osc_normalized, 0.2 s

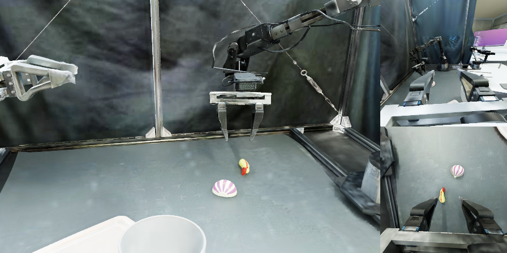R 208 -180 96, -43 8 -90, 16 99 1, 53. L 7 173 317, -1 -99 11, -100 1 5, 62. Camera -592 82 454, 92 -16 -37, -17 -99 0

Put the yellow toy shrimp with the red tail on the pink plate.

[0.032, -0.050, -0.034, 0.003, -0.002, 0.017, -0.73, 0.000, 0.000, 0.000, 0.000, 0.000, 0.000, -1.00]
